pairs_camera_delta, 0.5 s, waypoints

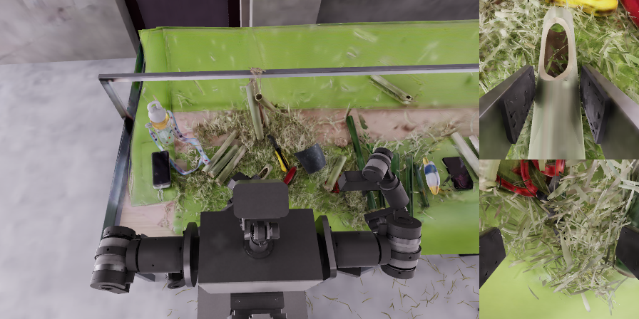R 460 139 1206, 1 50 86, 100 -3 1, 86. L 83 88 1287, 41 -29 87, 79 58 -18, 33. Camera 1203, -1 -48 -88

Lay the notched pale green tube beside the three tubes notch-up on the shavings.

L: position x=+0 y=-9 z=-24 rotation rx=-4.6 ry=-0.2 rz=+0.1 grip=+19
